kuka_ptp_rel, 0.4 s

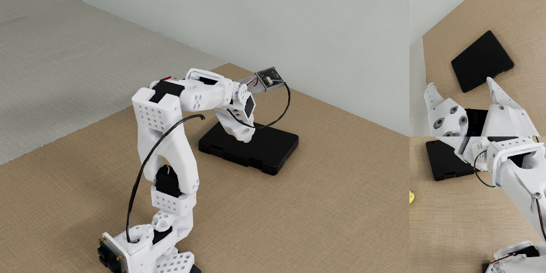R joints -19 -9 34 32 53, 237 86 69, 54 19 -82, -25 -89 -37, 82. Camera -273 -377 514, 56 61 -56, 73 -68 0

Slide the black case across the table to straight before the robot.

PTP_REL {A1 -0.91, A2 5.33, A3 -5.89, A4 0.27, A5 4.44}
GRIP(75.5)
